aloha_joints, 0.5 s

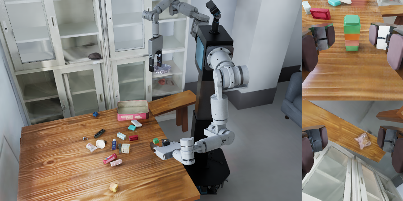R joints 9 33 157 106 -90 75 -93, 354 -439 231, 0 -1 -100, 65 76 -1, 101. L joints -81 -79 56 -103 -77 104 84, 382 339 70, 31 -82 -47, -94 -34 -2, 74. Torso joints 362. Base. Camera 487 1724 1367, -4 -82 -56, -100 4 0
[-1.416, -1.386, 0.978, -1.800, -1.350, 1.817, 1.460, 0.72, 0.161, 0.574, 2.744, 1.856, -1.563, 1.306, -1.624, 1.00, 0.362, 0.000, 0.000, 0.000]

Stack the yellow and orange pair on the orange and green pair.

[-1.432, -1.355, 0.908, -1.785, -1.379, 1.885, 1.457, 0.73, 0.161, 0.574, 2.744, 1.856, -1.563, 1.306, -1.624, 1.00, 0.362, 0.000, 0.000, 0.000]
